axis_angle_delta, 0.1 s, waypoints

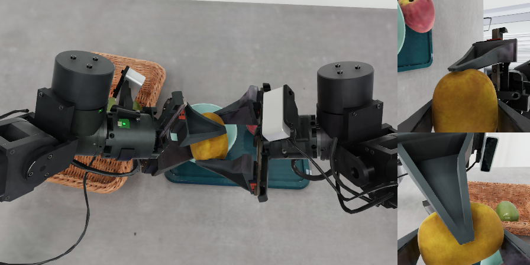R 333 -22 177, 9 95 -28, 100 -9 -1, 68. L 330 -21 182, 23 -88 -40, 0 -42 91, 53. Camera 72 -20 608, 54 2 -84, 4 -100 0

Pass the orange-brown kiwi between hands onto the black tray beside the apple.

right rotation: -0.74 -0.61 -0.30 0.2; gripper: 2.7
left position: 0.0 0.0 0.0; rotation: 0.48 0.25 0.84 0.2; gripper: 1.2
